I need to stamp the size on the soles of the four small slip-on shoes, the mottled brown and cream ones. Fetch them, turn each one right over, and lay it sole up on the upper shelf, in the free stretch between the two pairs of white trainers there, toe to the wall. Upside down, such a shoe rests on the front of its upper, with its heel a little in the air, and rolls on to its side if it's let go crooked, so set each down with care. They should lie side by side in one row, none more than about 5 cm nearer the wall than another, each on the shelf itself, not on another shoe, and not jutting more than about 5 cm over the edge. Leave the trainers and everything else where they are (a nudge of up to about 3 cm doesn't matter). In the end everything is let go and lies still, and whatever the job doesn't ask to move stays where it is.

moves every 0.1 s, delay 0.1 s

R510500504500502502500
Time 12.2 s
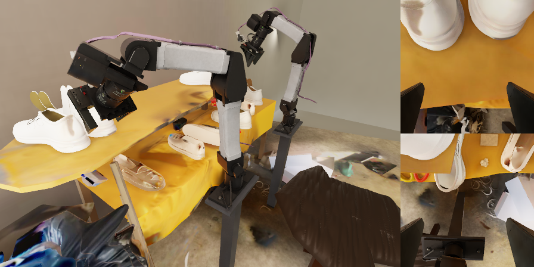C527 R572561577462589526557501582087 L432563389434556550559498581087

R520501509501504504500
R533505518503506507500
R540506523505507510500
R536521529505507510500
R527536533505507509500
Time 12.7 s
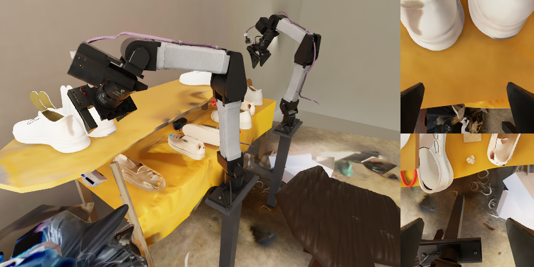C527 R586566587461585535569502573087 L432563389434556550559498581087

R512552532503505507500
R503559529501505505500
R495561524502505504500
R493561523502507503500
R494562520501509502500
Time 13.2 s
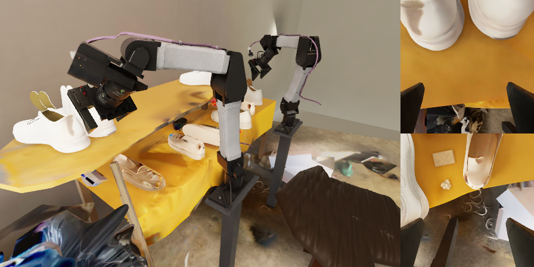C527 R588592602459580544574501567087 L432563389434556550559498581087

R495562519500511501500
R497559516499511501500
R497554513499510500500
R497544510499508500500
R497538508500507500500
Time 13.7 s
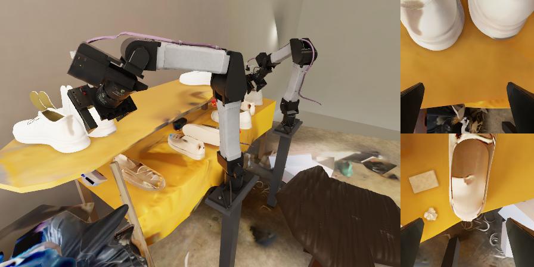C527 R586615610463578551581501558087 L432563389434556550559498581087

R497529506500506501500
R498523503500505500500
R498513501500504500500
R498506500
R498502501
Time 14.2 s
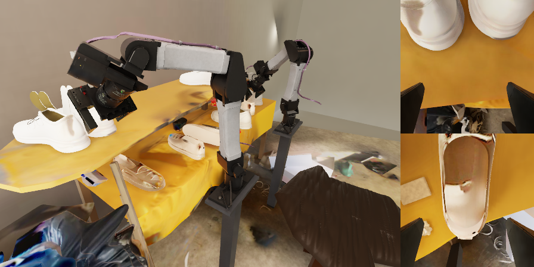C527 R586623611465578553584501554087 L432563389434556550559498581087

R498501501
R498501501
R498502500
R499502500
hold
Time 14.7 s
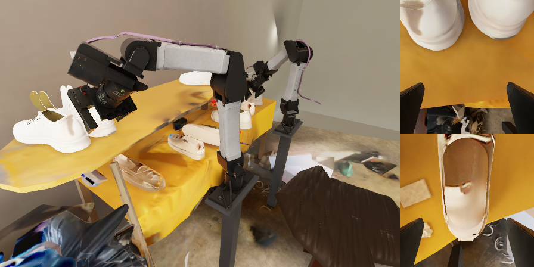C527 R585624612466577553585501553087 L432563389434556550559498581087

hold
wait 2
R499509504
R497517508
R497525509
R496527509
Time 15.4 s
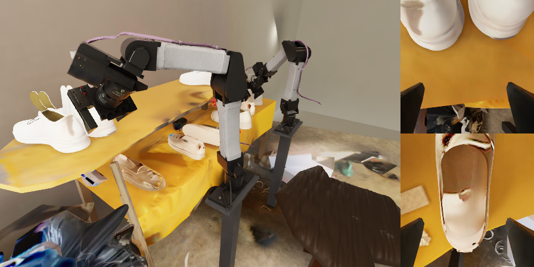C527 R584627614466576554585500553087 L432563389434556550559498581087

R495524509
R495521508
R496514506
R497510506
R497507507
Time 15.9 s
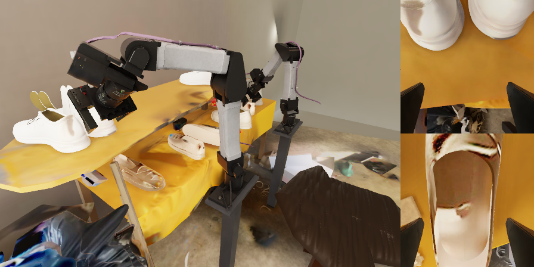C527 R583637617466578553585501553087 L432563389434556550559498581087

R497506507
R496505507
R496501507
R496500507
R496500509
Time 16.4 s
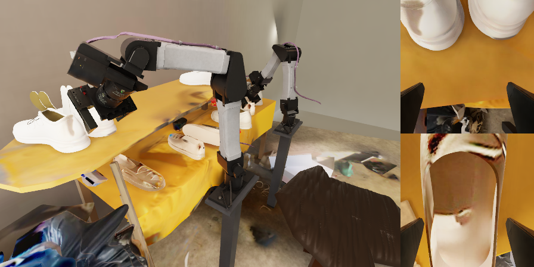C527 R582641618466578552585501553087 L432563389434556550559498581087

R496501510
R496500509
R496496509
R496493509502500501460
R496492509502501501460
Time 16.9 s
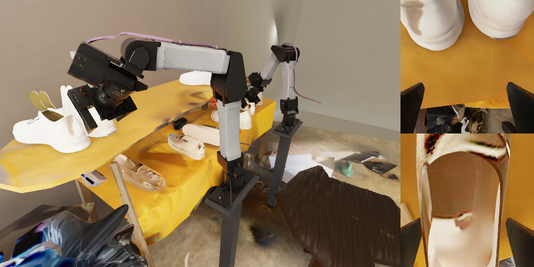C527 R582644618467579552585500553078 L432563389434556550559498581087

R495492509502500502460
R495492509502500502460
R495492509502499502460
R495492508502499502460
R496492506
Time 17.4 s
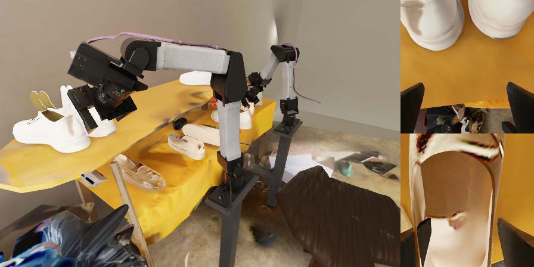C527 R582643619468579552585500552069 L432563389434556550559498581087

R497494504
R498496502
R499497501
R500497502
R500497502
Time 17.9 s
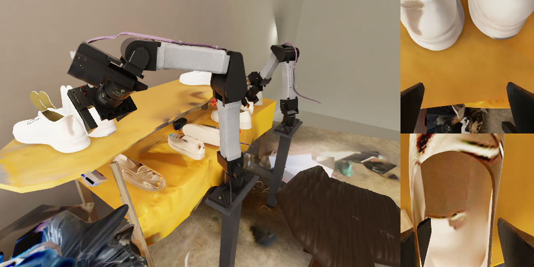C527 R581643620467578553585501553069 L432563389434556550559498581087

R500497502
R501497501
R501498501
R501498501
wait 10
R501492498501500501490 L506498509502500498500
R503486495502500501490 L511497517504500496500
R504478492503500503490 L522494531508499494500
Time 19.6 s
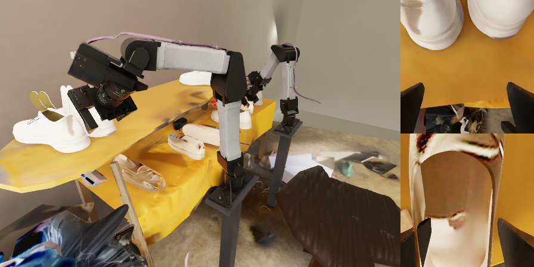C527 R581641620466577553585501553069 L432564390435557550559497581087

R507476487503501504490 L530489544511499492500
R510468478500502506490 L540481556513499491500
R512462473496503509490 L545479561515499489500
R510450472496504513490 L548481563517499487500
R506442474496504517490 L549483563519498485500
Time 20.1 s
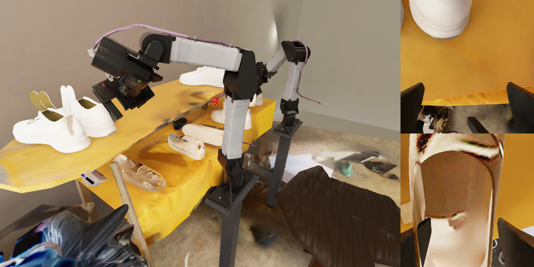C527 R584620614460572557585506552069 L447561411444557559558476578087

R503437475496504519490 L550483562520498484500
R500431478497504521490 L551482562520499483500
R498426481499504521490 L552480560521499482500
R498424479499504522490 L553480558521499481500
R498426477498504522490 L555479556521500480500
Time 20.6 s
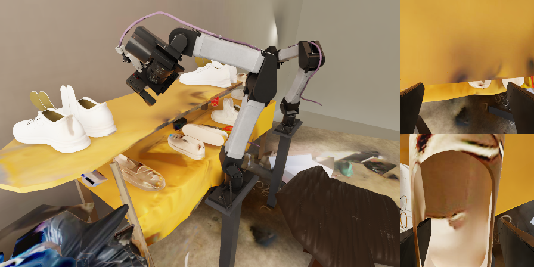C527 R587595603450565557585524547069 L464556433454553571552451570087

R498428476498504522490 L556478555521500479500
R497429474497503521490 L557478551521501477500
R496430472497503521490 L557479548520501475500
R493431470497502522490 L555479543519501474500
R491432468496502522490 L553479540518501473500
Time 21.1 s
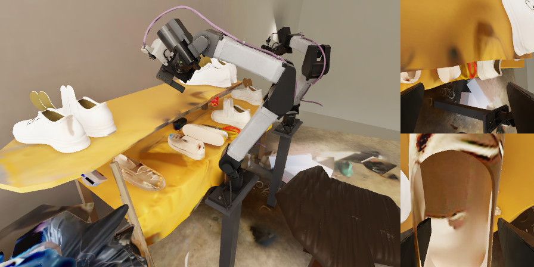C527 R589564591440551561580544542069 L487547456471541587545426550087

R484437464494500522490 L550480535516500472500
R478442461493499522490 L547482532515500472500
R470451457490496522490 L540483528513499474500
R463457453487493522490 L535485524512498475500
R459467453484491521490 L528487520510498478500
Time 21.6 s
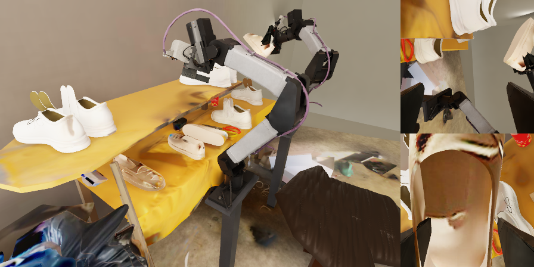C527 R582538573427534559565563544069 L509539471490525596527407527087

R459475455481492520490 L524488517509497480500
R462482462480494518490 L517490514507497484500
R464485469480497517490 L512491510505497487500
R465493474478499514490 L504494505503496491500
R464502477477499512490 L500496502502496495500
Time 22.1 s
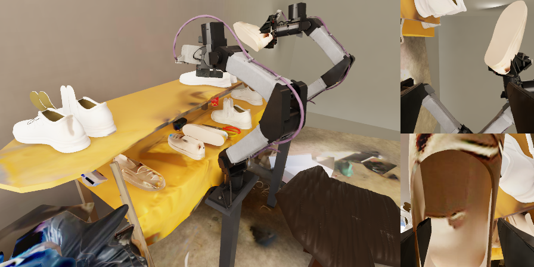C527 R567524545407517533532582547069 L519535478498517599508402517087

R462509478476500510490 L498497500502496498500
R459511476477500509490 L499497499502497499500
R454515471476501508490 L500497499
R450518467476501507490 L500497499
R446528470475504505490 L500498499
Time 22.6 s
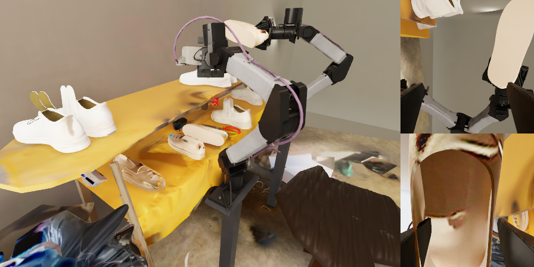C527 R554519523400500509502597526069 L519535478496516599504401516087

R441538472475505502490
R441549479477507498490
R444553482479507496490
R454550487482507496490
R461546489485506496490
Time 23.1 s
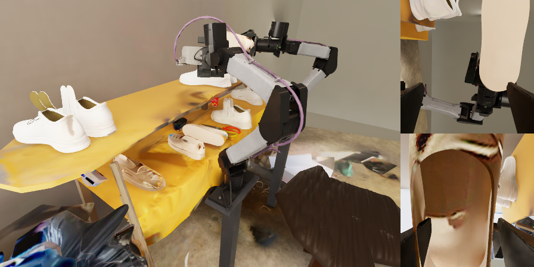C527 R536528511400495507495600501069 L519535478494515599504401515087

R471537493488505497490
R475534494490505497490
R482530497493504496490
R486527499496504495490
R490523501498504496490
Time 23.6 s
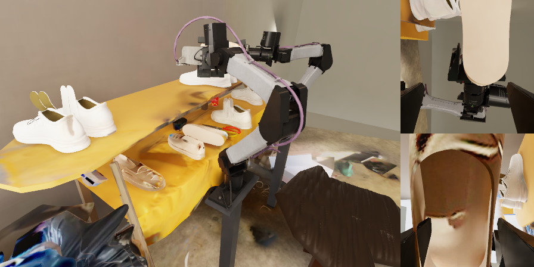C527 R528534507401495510493599487069 L519535478494515599504401515087

R490522500499503496490
R490522500500503495490
R490523499500503495490
R492520499500502496490
R495512500
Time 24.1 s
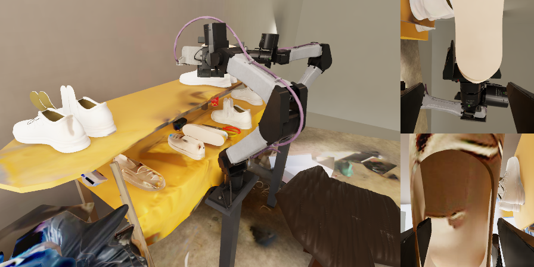C527 R526539507401498512496599487069 L519535478494515599504401515087

R498503501
R500498501
hold
hold
hold
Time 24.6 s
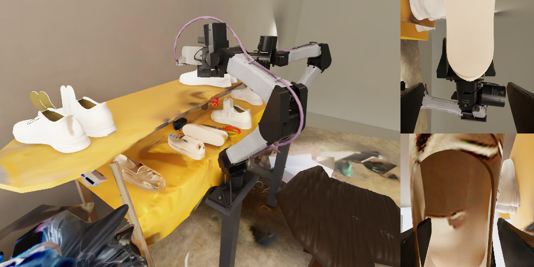C527 R526540507401498513497599486069 L519535478494515599504401515087

L505500508
L510501516499500499500
L514503527
L511505535498496497500
L505506534497494497500
L493506535497493498500
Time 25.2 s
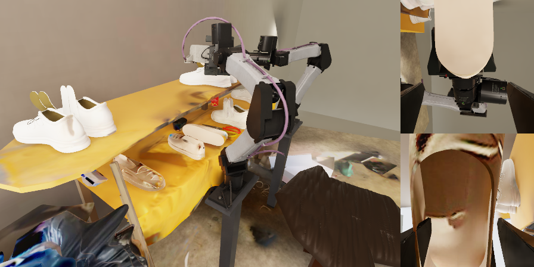C527 R526540507401498513496599486069 L527535486500515599505401515087

L484502537499493499500
L480497536501495499500
L481492531502497500500
L484489522503498500500
L487489519
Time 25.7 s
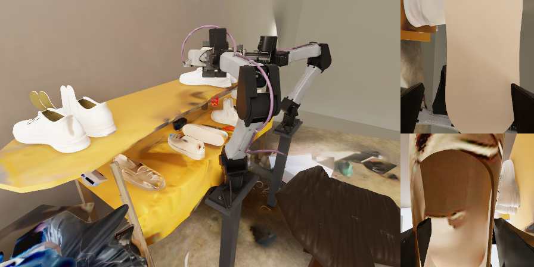C527 R526540508401498514497599486069 L523541502496519598503402519087

L488489517
L489490516
L490490514
L491489510
L491489509
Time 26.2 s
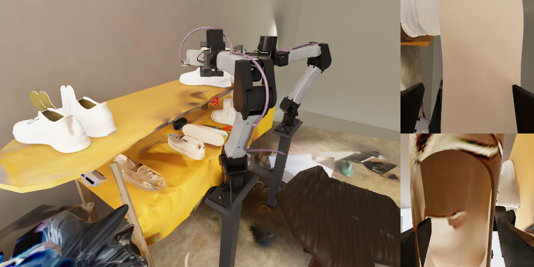C527 R526540508401499514497599486069 L521542508495519598502402519087

L492489510
L492490511
L492490511
L493490510
L494489507
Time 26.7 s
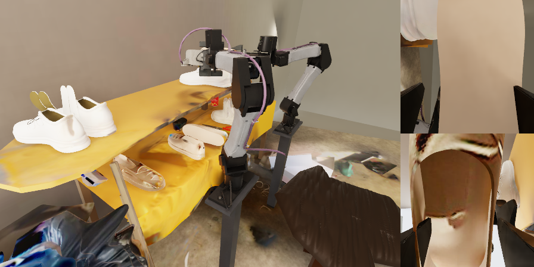C527 R526540508401499514497599486069 L520542510495518598502402519087

L495489505
L495489503
L494489503
L494489503501499500460
L494489503502499500460
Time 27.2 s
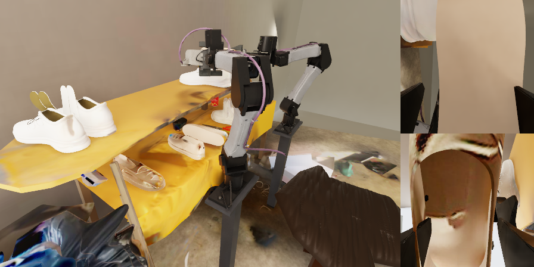C527 R526540507401499513497599486069 L520540511495517598502402517072

R500498501 L496496502500499500460
L496497502500499500460
L496497502500499500460
L496497501
L496497500
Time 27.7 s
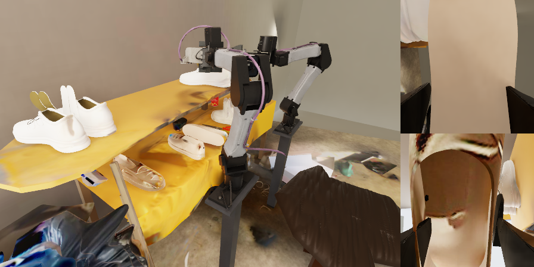C527 R526540508401498514496599486069 L520540512496518598503402518073

L496497500
L496497499
L496497499
L497497499
L497497499
L497497499
L497498499
L497498500
L497498500
L497498500
L497499500
L497499500
L497499500
R500501499501500500519 L497499500
R500501499501500500519 L497499500
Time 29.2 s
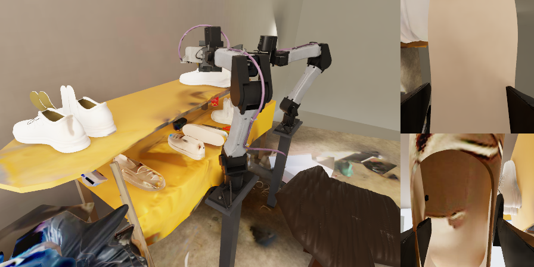C527 R526539508401498514496599486069 L520540512496518598503402518073

R500501499500500499516 L498499500
R500502502 L511499500501504500490
R500503503 L518498499501507500490
R499506502 L517499499501507500490
R499505502 L516499499501507500490
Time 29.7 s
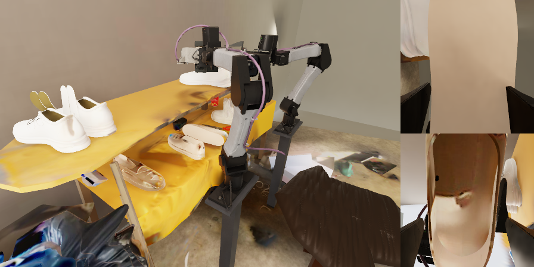C527 R526538507401497513495599487086 L514540512488518598501402519073

R499505502 L512499499501506500490
R499504502 L507499499501504500490
R511504502 L504500499
R522505503 L502501499
R538504505
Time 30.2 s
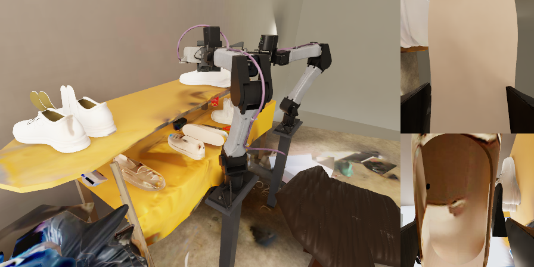C527 R529538507401498512496599486086 L518539512494517598502402517073

R545510507 L500502499
R542514507 L499502499
R536515507501503499500 L499502499
R525516507502503498500 L492505493496498504490
R518518506503504497500 L484508487492497507490
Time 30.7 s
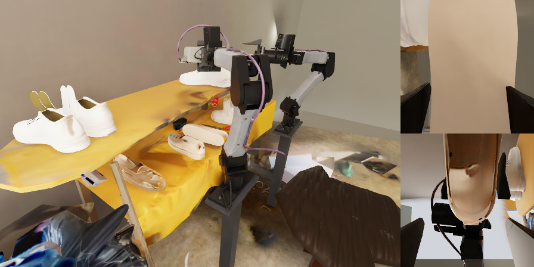C527 R549536508401494510492598483086 L518540512494518598502402518073

R508516505503504496500 L471511475487496514490
R501518503504503496500 L458505467486495520490
R497516502503503496500 L449496459485495527490
R496515501503502497500 L447491454484497531490
R496515500503502497500 L446493452482499532490
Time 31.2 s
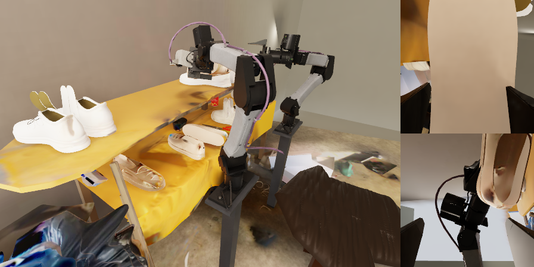C527 R552536509401494512492598483086 L506551500484543589512412545073

R496515500503501497500 L444497451479500533490
R497511500503501498500 L442501451477501532490
R498506500 L438505452474501532490
R498503500 L434510450471500531490
L433511448469500530490
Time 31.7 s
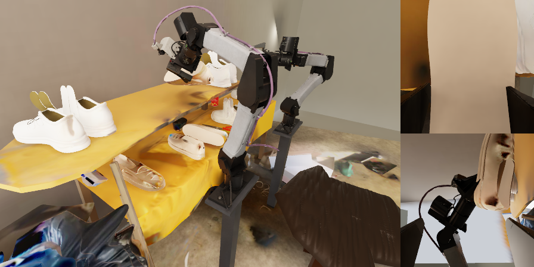C527 R551540509401497513495599486086 L485552479465559572536437569073

L434508447468500528490
L435506446468500526490
L440506449469500523490
L444507452470500520490
L454513463475500515490
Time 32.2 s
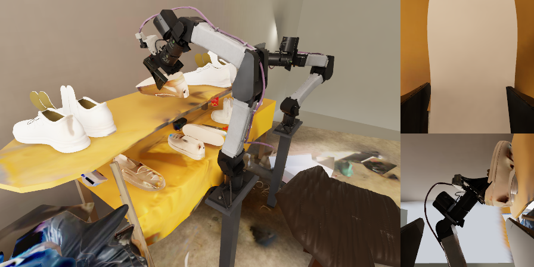C527 R551540509401496513495599486086 L461556458444568546548482586073

L461519472480500511490
L471521483486500507490
L480529487488499502490
L488526490491499499490
L491518490493498498490
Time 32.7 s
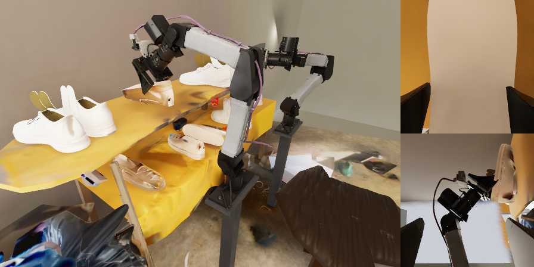C527 R551540509401496513495599486086 L452560454437567539551498586073

L492512490494498499490
L492511491495498499490
L492511491495497499490
L493511491495497498490
L494510493495498498490
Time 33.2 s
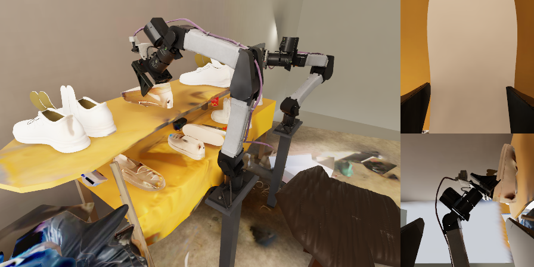C527 R551540509401496513495599486086 L451561453437568538551500586073

L496508495497499498490
L499504497
L501501498
hold
hold
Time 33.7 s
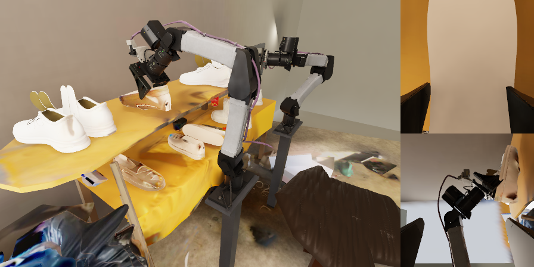C527 R551540509401496513495599486086 L450563452437570535550502587073

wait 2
L501502500
L501505500
L501504500
L500502501
L499500501501500503490
